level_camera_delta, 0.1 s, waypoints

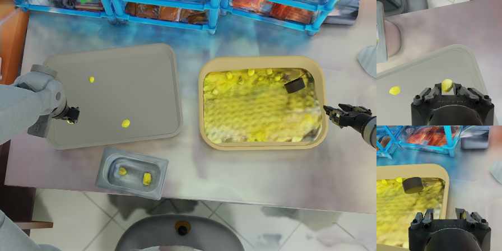R 399 1251 310, -27 81 52, 96 22 16, 46. L -328 1276 278, 0 100 1, -97 0 24, 24. Camera 1353, 0 98 20, 100 0 0

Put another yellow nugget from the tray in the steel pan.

R500501500501499500501 L515431485500501500496
